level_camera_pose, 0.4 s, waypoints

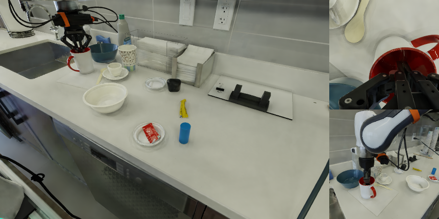R -394 294 779, -2 100 -1, -90 -2 -43, 2. Camera 383, 1 63 78, 100 -1 0
R402573445498600499410498457002

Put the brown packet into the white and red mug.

R402575445500600500409499458000
